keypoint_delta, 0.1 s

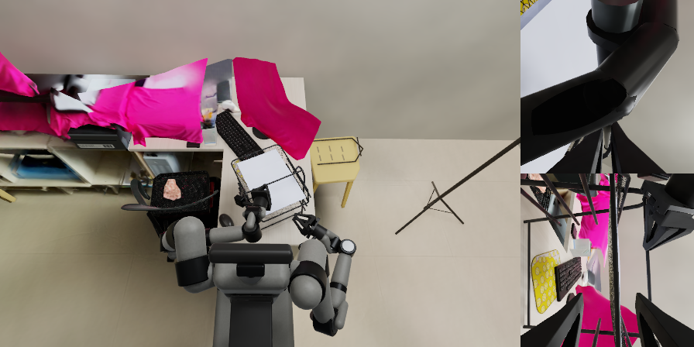R 167 1094 415, -82 0 57, 2 -100 4, 42. L 36 1019 524, 22 34 92, -19 -91 38, 6. Camera 1314, 1 87 50, 100 -1 0

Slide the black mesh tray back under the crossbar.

R501497503501503503501494501 L500500500501505498499494502
